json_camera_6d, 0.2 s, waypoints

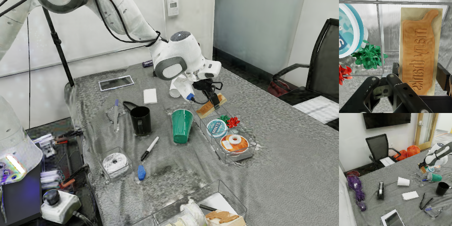R 189 -42 979, 45 64 63, -30 -55 78, 51. Camera 628, -6 -81 -58
{"arm": {"position": [0.189, -0.042, 0.979], "rotation": [-0.842, 0.537, 0.052, -0.304, -0.553, 0.776], "gripper": 0.051}}

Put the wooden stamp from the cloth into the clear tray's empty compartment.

{"arm": {"position": [0.195, -0.030, 0.988], "rotation": [-0.838, 0.542, 0.058, -0.304, -0.552, 0.777], "gripper": 0.011}}
